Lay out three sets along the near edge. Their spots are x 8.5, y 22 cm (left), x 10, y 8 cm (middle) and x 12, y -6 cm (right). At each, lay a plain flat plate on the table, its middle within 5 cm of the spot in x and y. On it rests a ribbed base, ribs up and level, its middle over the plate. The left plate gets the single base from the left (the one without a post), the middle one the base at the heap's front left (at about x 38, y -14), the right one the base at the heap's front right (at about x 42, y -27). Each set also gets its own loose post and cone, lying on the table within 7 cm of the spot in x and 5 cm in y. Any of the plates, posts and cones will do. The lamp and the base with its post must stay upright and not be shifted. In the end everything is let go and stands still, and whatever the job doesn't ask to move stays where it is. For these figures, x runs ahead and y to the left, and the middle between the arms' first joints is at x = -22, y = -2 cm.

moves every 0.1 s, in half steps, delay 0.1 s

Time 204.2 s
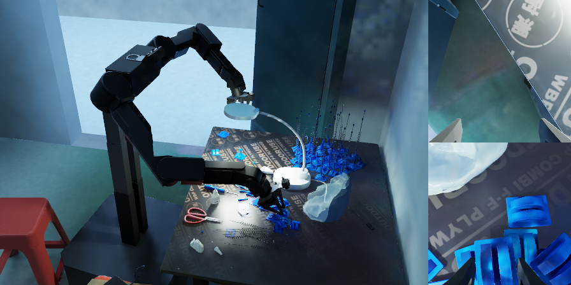C534 R565793563564574479470500405036e459744565 L534785728519596481428501430060e485701793

R501478503
R505470504
R505466507
R517472497
R531474486497502496500
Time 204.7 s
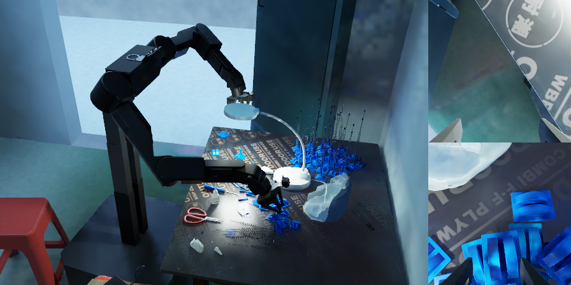C534 R565791565563575481471501404037e460743565 L534785728519596481428501430060e485701793

R537480483499506497500
R536494491500506500500
R533502505
R530500502
R528500494
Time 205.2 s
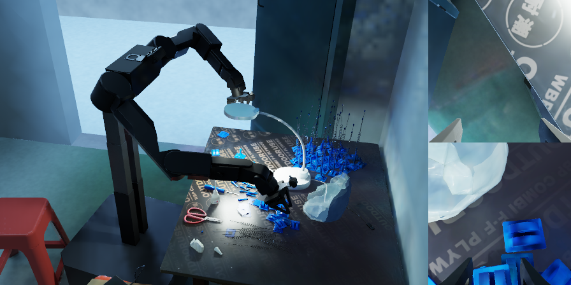C534 R572790560563574477467499405037e466738569 L534785728519596481428501430060e485701793

R528502494
R520502501
R516500503
R517500502
R519498503
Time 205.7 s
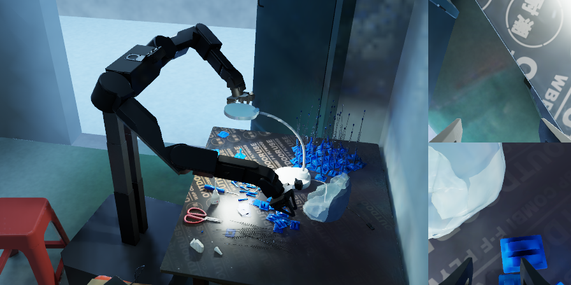C534 R576791558563574477467499406037e471735572 L534785728519596481428501430060e485701793

R517494506
R514498507
R513500504
R513500504
R515498505
